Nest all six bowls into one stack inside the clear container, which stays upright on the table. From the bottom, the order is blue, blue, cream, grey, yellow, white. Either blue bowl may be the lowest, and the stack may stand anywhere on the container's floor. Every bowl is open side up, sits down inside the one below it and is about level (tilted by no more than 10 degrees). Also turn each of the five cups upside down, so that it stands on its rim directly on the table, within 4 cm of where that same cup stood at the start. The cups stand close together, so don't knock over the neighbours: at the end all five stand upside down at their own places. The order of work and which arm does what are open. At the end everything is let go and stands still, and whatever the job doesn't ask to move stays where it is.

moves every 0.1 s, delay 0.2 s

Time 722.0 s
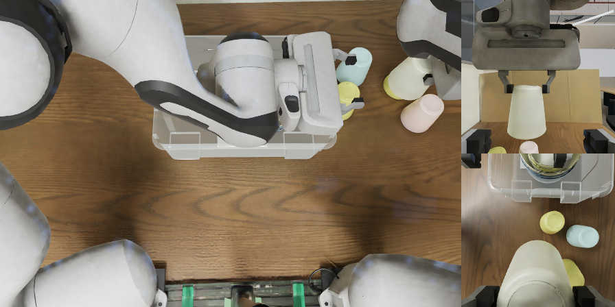C571 R590656346501600499498501600059e570552241 L561659339600500503503500400078e440573299

R527526562 L433499495
R527525561 L433499495e489482467
R527523560500500500500 L433499495
R527524559 L433499495
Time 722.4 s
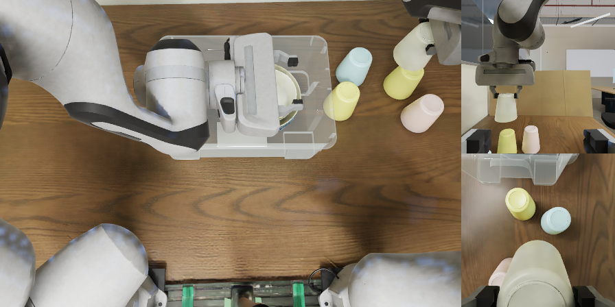C571 R602668372501600499498501600059e577558272 L530659338600500503503500400078e432564284

R522520549 L434499496
R518515540 L434499496
R510507524 L434500496
R507504515 L433500495
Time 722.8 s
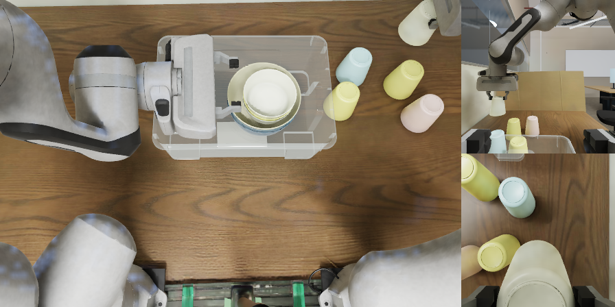C571 R612678394501600500498500600059e584570292 L502659338600500503503500400078e429559273

R503502506 L440500496
R501500502 L446499498
L463499498e492502499
L473500498e496502501
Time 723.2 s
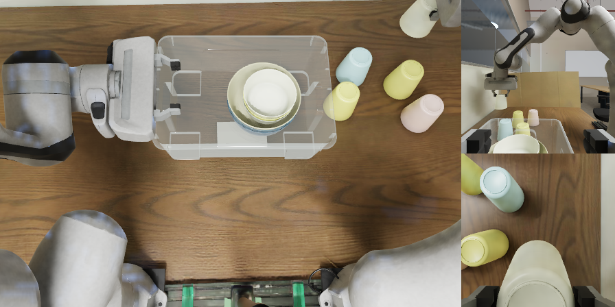C571 R614680399501600500498501600059e585575297 L478659336600500503503500400078e424559269

L487500498
L490499500
L494499499
L497499499
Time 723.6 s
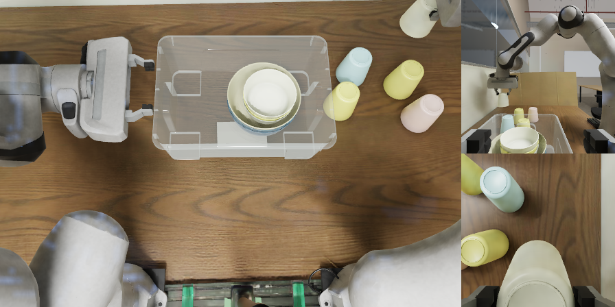C571 R614680399501600499498501600059e585575297 L466659336600500503503500400078e421560269

hold
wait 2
R500510500
R500521500
R500539501
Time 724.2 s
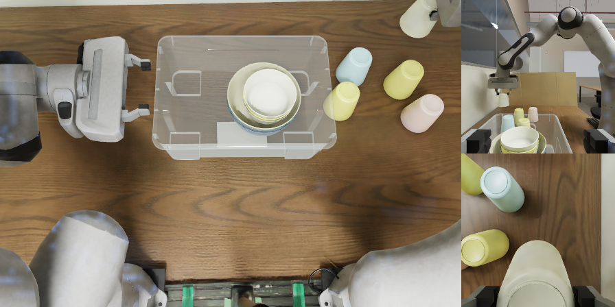C571 R614680399501600499498501600059e585575298 L464659336600500502502500400078e421560269

R499547502
R499543502
R499534502
R500522503
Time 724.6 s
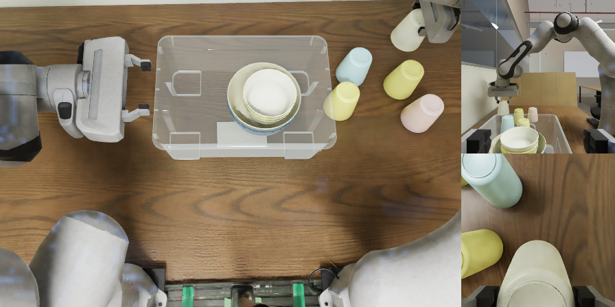C571 R614696398501600499498501600059e586581303 L464659336600500502502500400078e421560269

R500517502
R500509502
R500503502
R500499502
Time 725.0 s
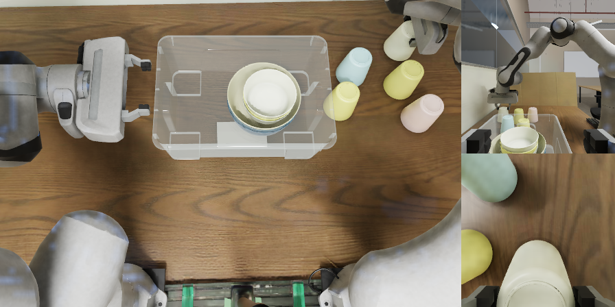C571 R614705399501600499498501600059e587586306 L464659336600500502502500400078e421560269

hold
hold
hold
R500500500501500501514
R500500500501500501512
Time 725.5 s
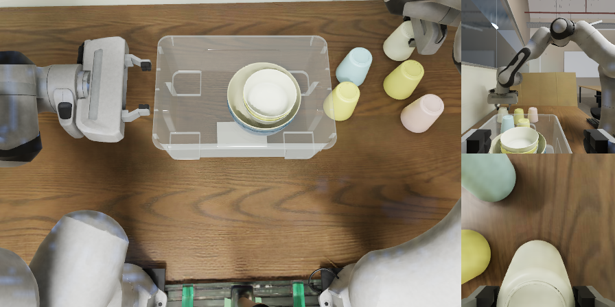C571 R614705399501600499498501600059e588586307 L465659336600500502502500400078e421560269

R500490500501500500508
R499481500
R499465499
R500457497
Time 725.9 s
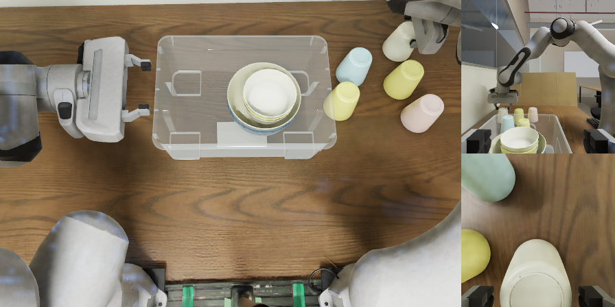C571 R614705399500600500498500600069e588586306 L465659336600500502502500400078e421560269

R501447492
R501441487
R501441483
R500444481
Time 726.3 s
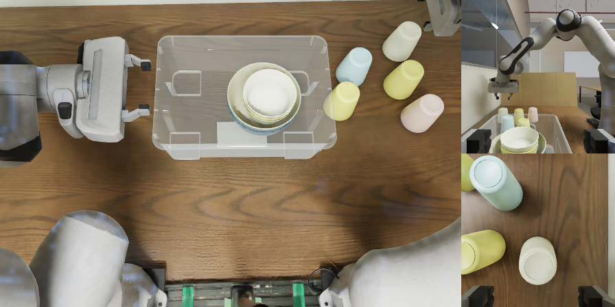C571 R614684398501600500498500600068e586575297 L464659336600500502502500400078e421560269

R500455483
R500462486
R500476491
R500484494
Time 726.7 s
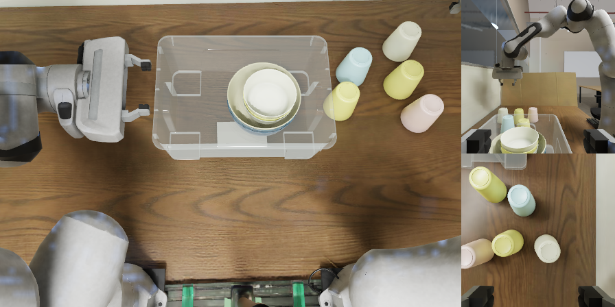C571 R614661391501600500498500600068e583565285 L464659336600500503503500400078e421560269

R500495497
R500499499
hold
hold
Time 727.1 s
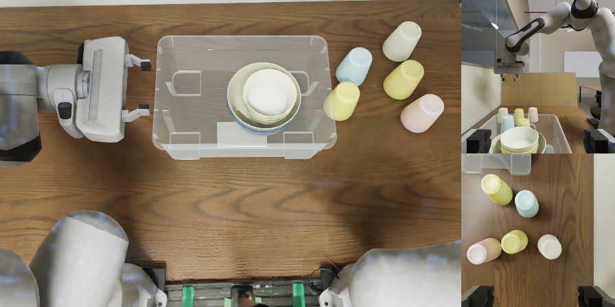C571 R614655389501600500498500600068e582563281 L464659336600500503503500400078e421560269

hold
hold
hold
hold
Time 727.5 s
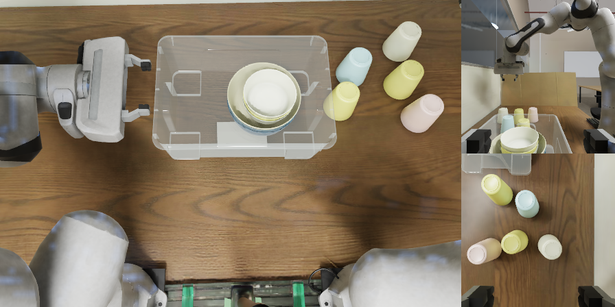C571 R614655389501600500498500600068e582563281 L464659336600500503503500400078e421560269

hold
hold
hold
hold
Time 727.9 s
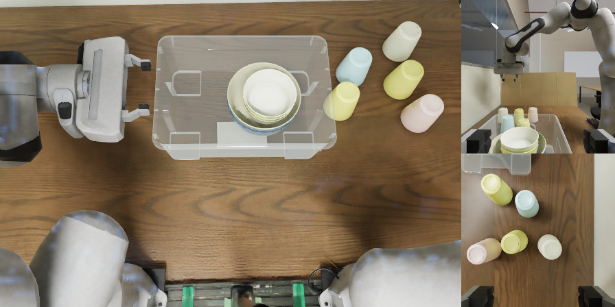C571 R614655389501600500498500600068e582563281 L464659336600500503503500400078e421560269

hold
hold
hold
hold
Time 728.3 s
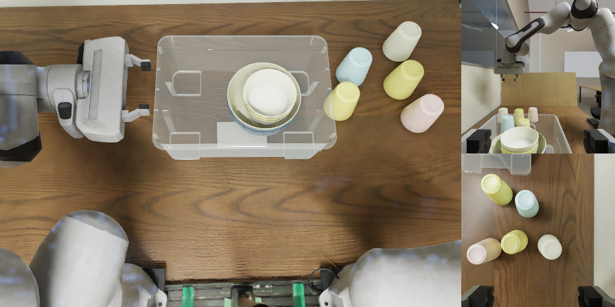C571 R614655389501600500498500600068e582563281 L464659336600500503503500400078e421560269

done
